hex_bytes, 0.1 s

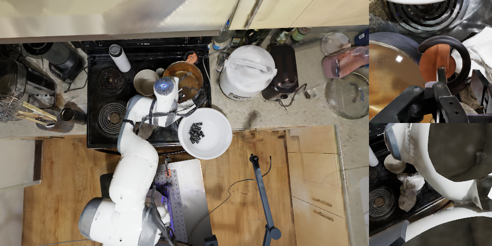R -65 1056 224, 2 100 1, -82 2 -57, 34. Camera 1250, 0 99 12, 100 0 0

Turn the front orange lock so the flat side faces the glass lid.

8008008008008008009CC
